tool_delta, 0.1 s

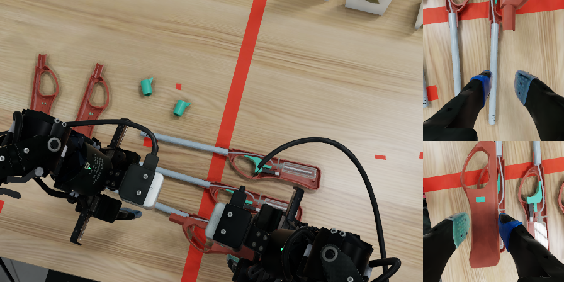R 35 845 113, -47 86 20, 38 -1 92, 29. L -96 859 173, 49 85 -17, -34 1 -94, 24. Camera 902, 0 96 29, 100 0 0

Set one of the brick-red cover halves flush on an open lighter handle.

R497501501501500498487 L500499502499498502501
